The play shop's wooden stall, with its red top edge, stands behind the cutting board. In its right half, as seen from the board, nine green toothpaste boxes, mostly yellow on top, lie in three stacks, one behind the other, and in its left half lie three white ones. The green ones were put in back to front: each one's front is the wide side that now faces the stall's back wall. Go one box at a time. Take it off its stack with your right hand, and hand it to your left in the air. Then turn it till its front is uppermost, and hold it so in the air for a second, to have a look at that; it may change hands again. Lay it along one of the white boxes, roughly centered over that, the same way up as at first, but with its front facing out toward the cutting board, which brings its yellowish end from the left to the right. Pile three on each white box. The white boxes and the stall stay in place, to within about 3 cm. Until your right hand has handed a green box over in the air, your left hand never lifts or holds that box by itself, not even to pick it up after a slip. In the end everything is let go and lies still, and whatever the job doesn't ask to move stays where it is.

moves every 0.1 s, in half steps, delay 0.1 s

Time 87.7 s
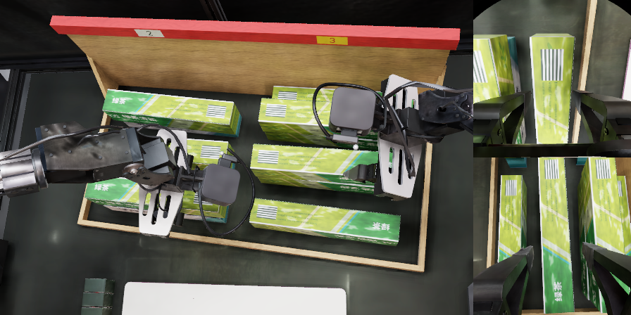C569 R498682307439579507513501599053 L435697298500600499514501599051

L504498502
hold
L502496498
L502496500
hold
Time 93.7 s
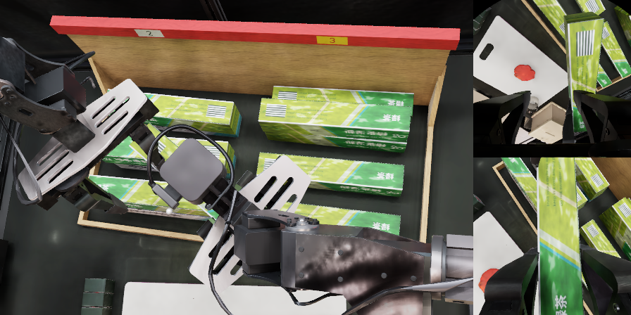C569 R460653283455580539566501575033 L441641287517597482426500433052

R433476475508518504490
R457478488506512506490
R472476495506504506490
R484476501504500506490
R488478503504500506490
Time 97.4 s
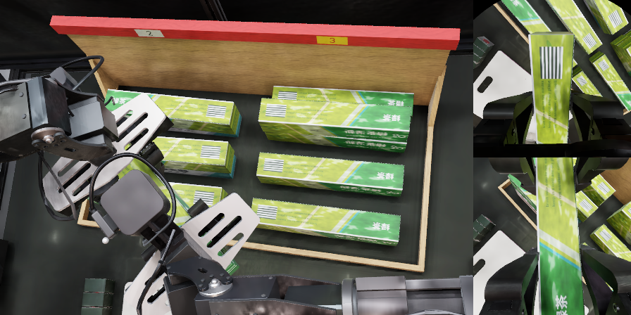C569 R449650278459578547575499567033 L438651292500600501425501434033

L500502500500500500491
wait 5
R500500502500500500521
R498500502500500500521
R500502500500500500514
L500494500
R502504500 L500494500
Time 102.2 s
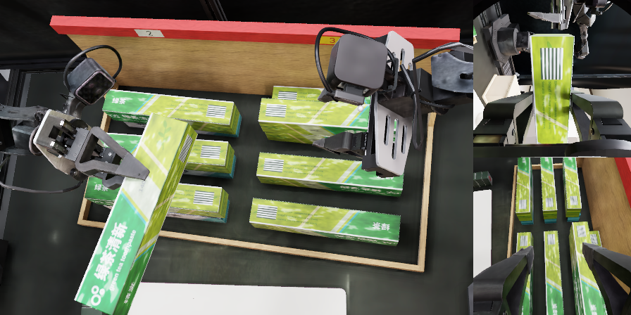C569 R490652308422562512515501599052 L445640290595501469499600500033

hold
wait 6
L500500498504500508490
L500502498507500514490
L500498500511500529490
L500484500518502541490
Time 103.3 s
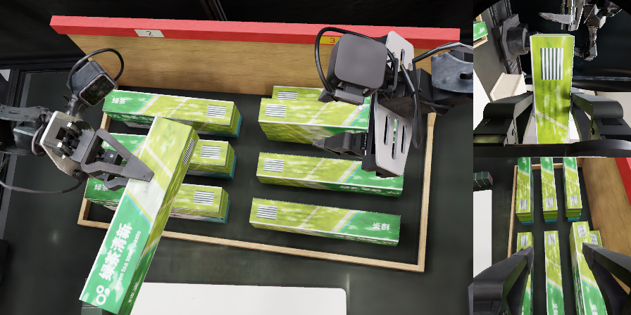C569 R490652308422562511515501599052 L445643290595509470490600500033

R500502500 L500486502531508557490
R502504502502500498500 L500492502537514562490
L500488504532510544490
R506516506504500492500 L497500520541524552490
R513530511505500486500 L496516534545536570490
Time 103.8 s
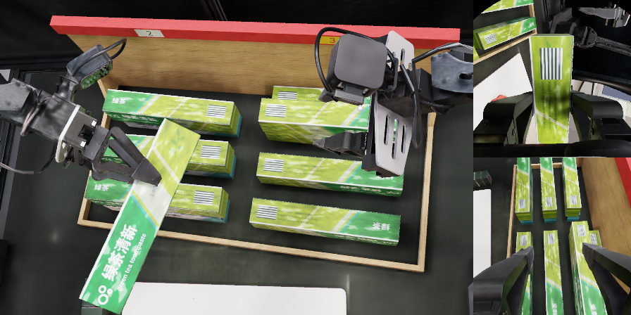C569 R491653309423563512515500599052 L444645291579552468451585516033

R519548519509502476500 L495532556558552583490
R523562523510502467500 L492540572568564585490
R527572527512502461500 L490544587576572574490
R531576529514502459500 L491544597577576564490
R534578532516502457500 L493542602574578544490
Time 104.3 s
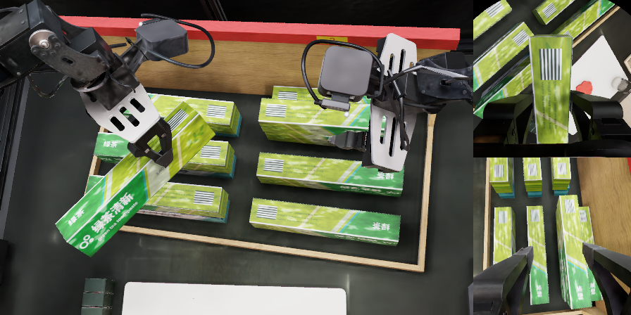C569 R496665314438577518518491598052 L441656304518596480436527572033

R532576531516500457500 L495540602570578531490
R527568527514498461500 L499536600559576513490
R525558525512498467500 L503532596548572504490
R519542519511498475500 L500530578530562497490
R511528513507498484500 L499520568518554493490
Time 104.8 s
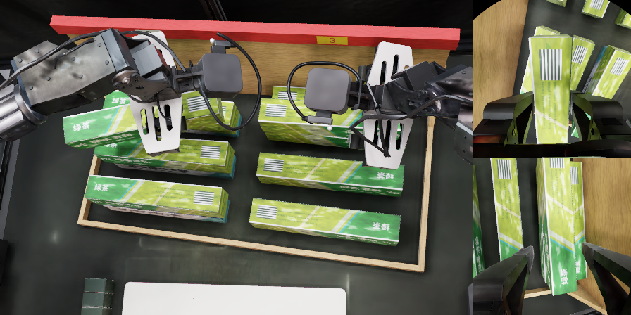C569 R502680320462589526516478596052 L440670323496599517492483598033

R504514506506496492500 L497504552510538492490
R500504502504498496500 L498494538508526490490
L503488522508514490490
L507488514510506490490
L507490514508502490490
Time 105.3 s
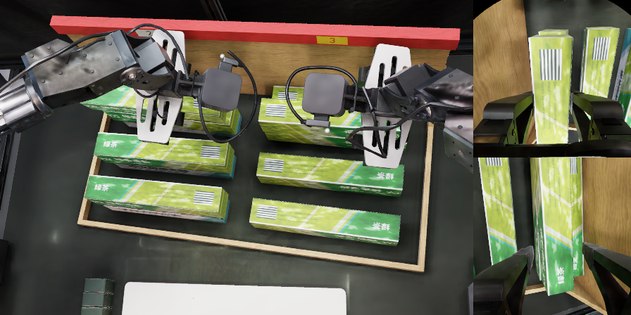C569 R503683321467590528515476596052 L439680331501598518517482597033

L507492516508500490490
L507498518508500492490
L505502520508500492490
L505504518508500494490
L505506516506500496490
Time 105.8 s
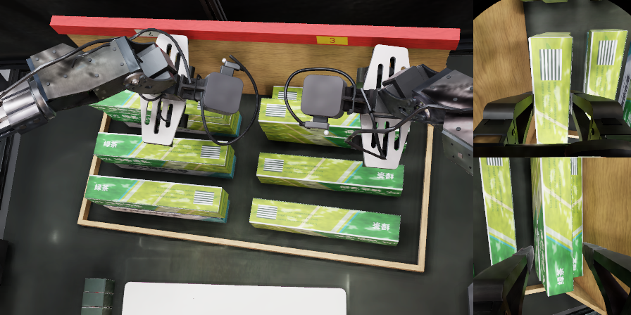C569 R503683321467590528514475596052 L439684332503598519518480596033

L505500514506500496490
L505500514506498496490
L503498512506498496520
L503496512506498498520
L501494512506498498514
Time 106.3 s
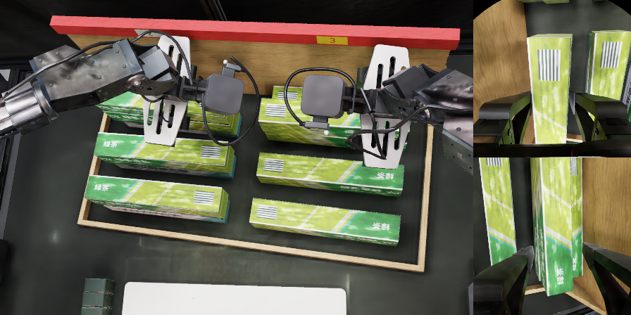C569 R503682321467590529514475596052 L439685332504598520518480596044

L502490510506498496500
L504488510506498496500
L504488508
L502488506
L502490504
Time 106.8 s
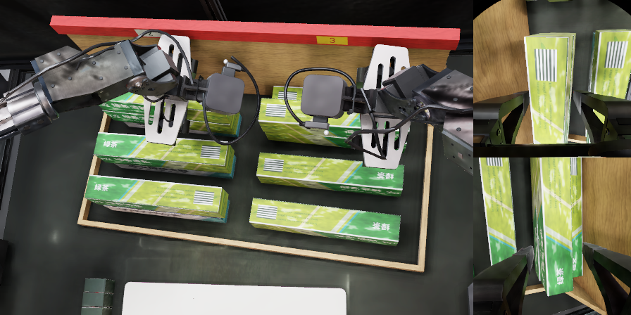C569 R503682321467590529514475596052 L439686333504598522518478596052

L502490502
L502492502
L502492500
L502492500
L502492500
L502492500
L502494500
L500496500
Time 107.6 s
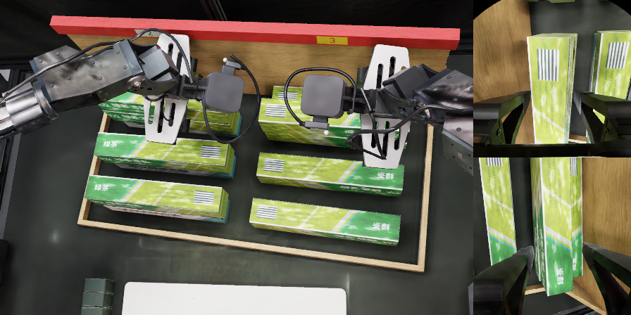C569 R503682321467590529514475596052 L440685334504597522517477596052

hold
hold
hold
hold
R502506500 L500492498
R502512502 L500482496
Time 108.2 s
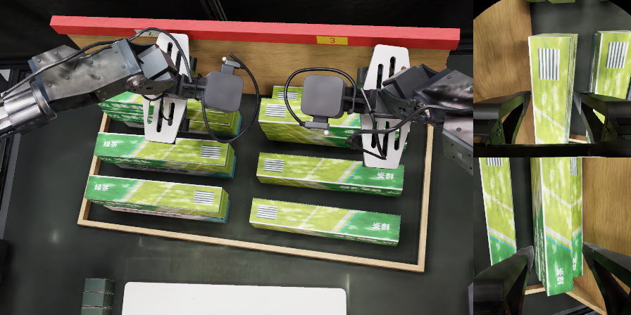C569 R503683321467590529514475596052 L439685334505597522517477596052

R502522506 L500462492
R502534508 L501444488
R505542512 L501434480500494498500
R507546514 L502428468498488498500
R507546516 L504432452494470500500
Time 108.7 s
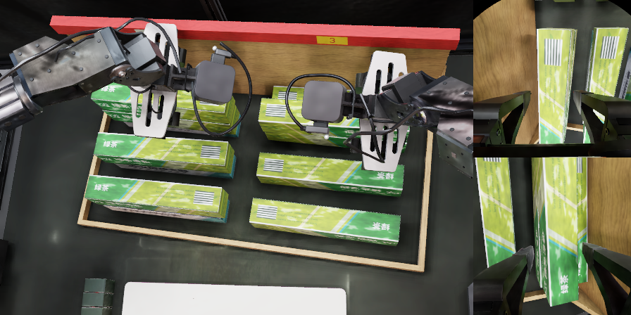C569 R503688322467590528514475596052 L438675332504597522514478597052

R507542516 L503438440490456500500
R507532512 L500442424486438499500
R506526510 L500444412482426497500
R504516508 L499440402480412493500
R504508506 L499432398482402491500
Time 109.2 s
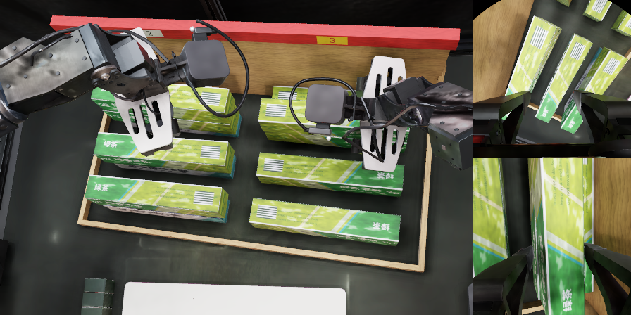C569 R503695324467590529514475596052 L437662318497599513466487593052

R506506502 L497430402483394489500
R506504502 L497432404487388489500
R504504504 L498438416488386491500
R504502504 L498444426488388493500
R504502502 L501454446484392493500
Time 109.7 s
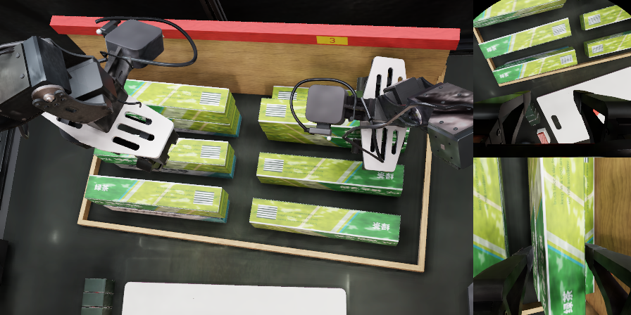C569 R503696324467590529514475596052 L437647298501600501405501530052

R504502502 L500462462480396493500
R502502502500500500472 L501474480478406495500
R500500500500500500472 L502488492474414495500
R500500500500500500483 L500502500476430499500
R500500500500498500488 L500510502476442501500
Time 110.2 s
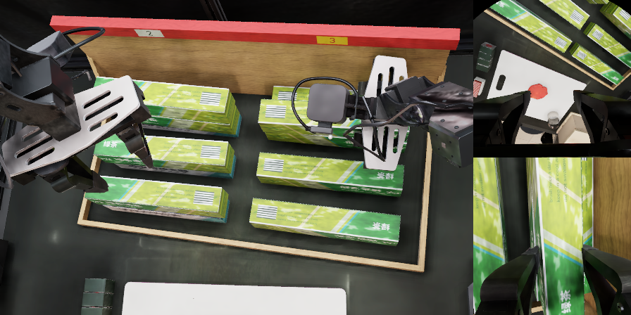C569 R504696325467590529514475596037 L437638291512599490412506453052

R500500500500498500489 L498516500482462503500
R500500500500500500489 L498516500486478503500
R500502500500500500489 L498518500492490504500
L498518500494496504500
L498518500
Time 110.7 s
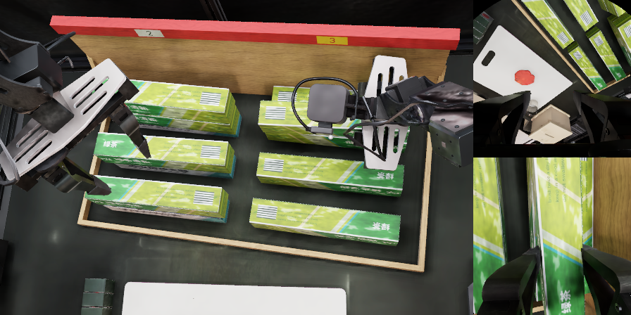C569 R504696325467590529514475596035 L437637292518597484426502433052

L498518500
L498518500
L500518500
L500516500
L500512500
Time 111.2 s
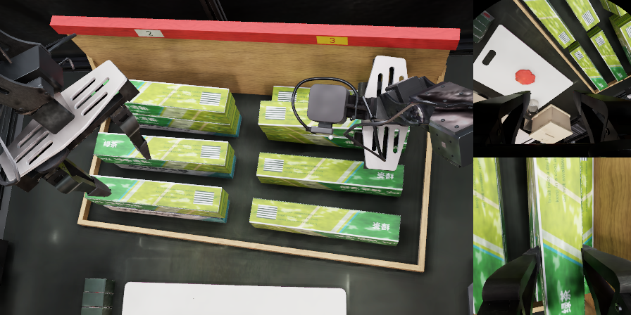C569 R504696325467590529514475596035 L437638291517597483426501433052

L500510500
L502510500
L502508500
L502506502
L502506502
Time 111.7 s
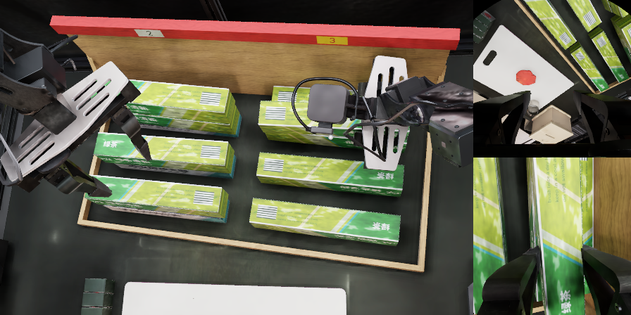C569 R504696325467590529514475596035 L437639291517597482426500433052

hold
hold
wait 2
R500482496
R500468490
R487426475500504500490
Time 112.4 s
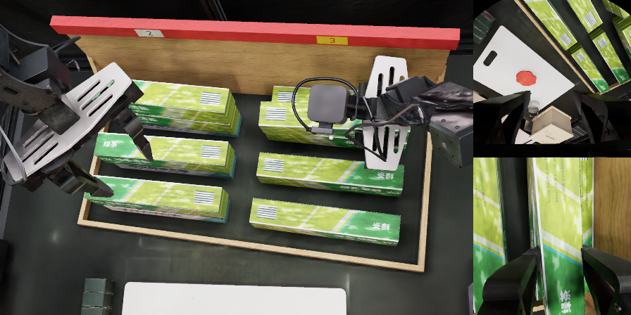C569 R504695324467590528514475596035 L437640292516597482426500433052

R472390463500508502490
R441354443502512506490
R424338430502518506490
R402340417502524508490
R392348413502530508490
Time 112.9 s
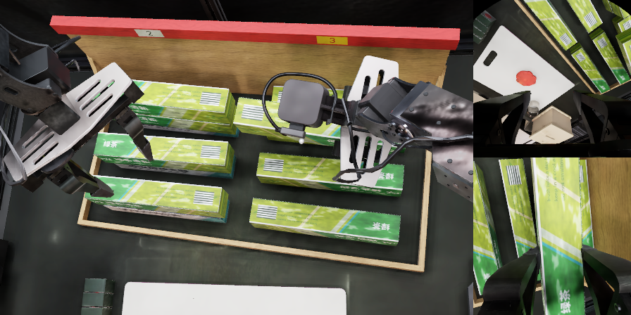C569 R496672312471591529526479594035 L437640292516597482426500433052

R380378412502536508490
R376406412502540508490
R376442414502540508490
R376462416502538510490
R386474425502536510490
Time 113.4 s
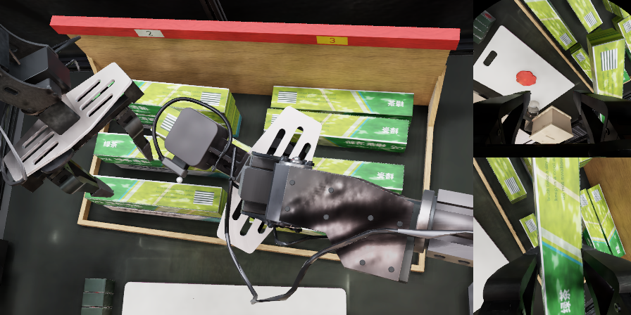C569 R471654292477591535555483582035 L437640292516597482426500433052

R397476431500534510490
R415474446500528510490
R432476455502520508490
R457474474502512508490
R475476487504506508490
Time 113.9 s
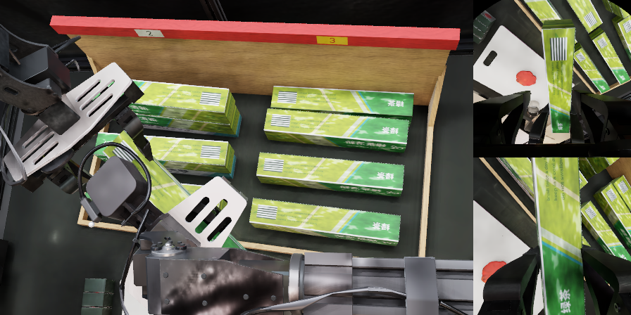C569 R453654278484591538572485568035 L437640292516597482426500433052

R488474497504504508490
R492474498502502508490
R492474498502502506490
R492476498502502506490
R494476498502500506490
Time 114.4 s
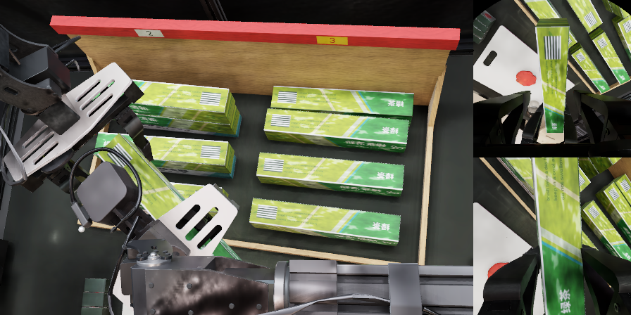C569 R451654278484591538574485566034 L437640292516597482426500433052

R496482496
R498486498
R498488498
R500490500
R502492502
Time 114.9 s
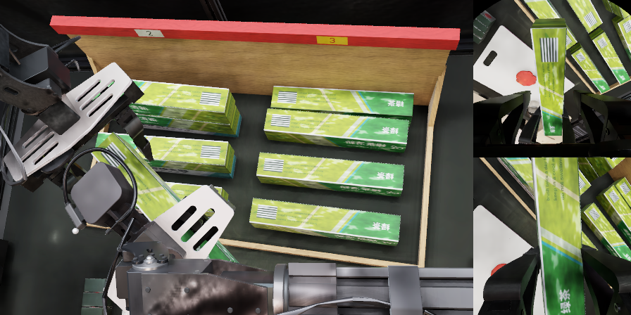C569 R450652277483590539574486566034 L437640292516597482426500433052

R502496502
R500498500
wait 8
L498504498
L498514500500498500500
L498530498
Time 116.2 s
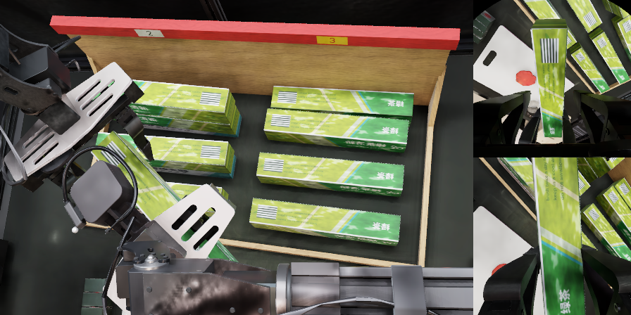C569 R450651277482590539574486566034 L437640292516597482426500433052

L492540496500496502500
L492542496
L490538496
L490528496
L490518496
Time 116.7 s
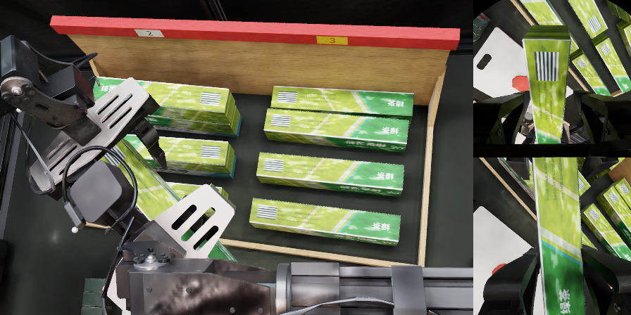C569 R450651277482590539574486566034 L438650292515597482428499431052

L492506498
L492498498
L490492498
L490492498
L490490498
L490492498
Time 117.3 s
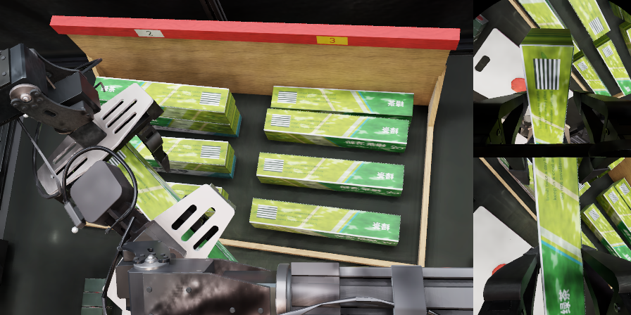C569 R450651277482590539574486566034 L438653292515597482428499431052

L494494498502502498471
L496496500502500498471
L498498500500500500483
L498500500500500500491
L500500500500500500491
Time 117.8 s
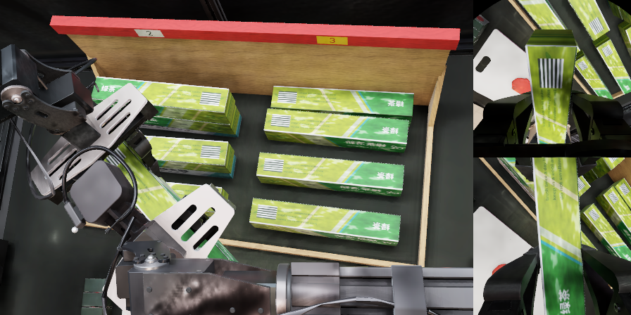C569 R450651277482590539574486566034 L437652291516597483427500431033

L500500500500500500491
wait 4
R500500500500500500520
R500500500500500500520
R500500500500500500514
hold
hold
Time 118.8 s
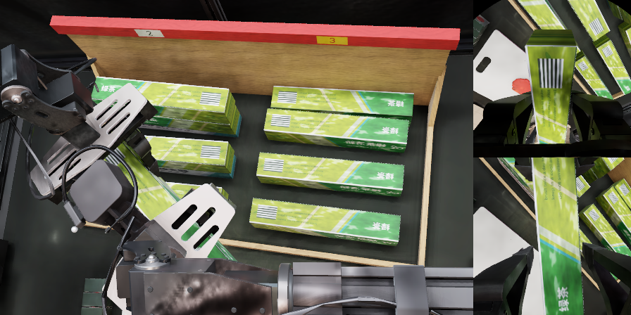C569 R450651277481590539574487566052 L437652291516597483427500431033

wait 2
R500492498
R502478496
R508456494
R512440491
R524446503500494506500 L500498500500506500490
